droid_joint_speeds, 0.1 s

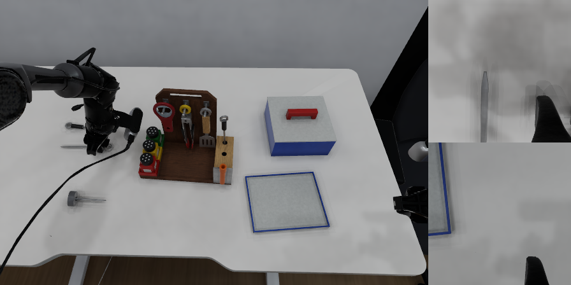R joints -21 68 -23 16 30 -33, 206 -353 157, 33 0 -94, -1 -100 0, 36. L joints -11 136 -86 25 49 63, 418 290 18, 1 29 -96, -100 1 -1, 32. Camera 9 -10 634, 56 1 -83, 2 -100 0

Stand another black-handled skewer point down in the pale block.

[0.00, 0.00, 0.00, 0.00, 0.00, 0.00, 0.63, 0.02, 0.01, -0.02, -0.06, 0.02, 0.07, 1.00]
